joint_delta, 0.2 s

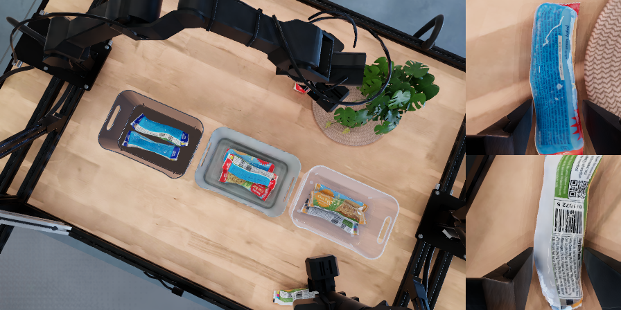R joints 52 102 55 -29 1 21, -271 -243 15, -19 16 -97, 86 51 -9, 38. L joints 16 141 115 -48 -16 -53, 184 -47 13, 33 -18 -93, -35 -93 5, 38. Camera -120 17 697, 9 4 -99, 41 -91 0

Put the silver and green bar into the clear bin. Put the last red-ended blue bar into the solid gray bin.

R499504497507499500462 L501504502501503500462
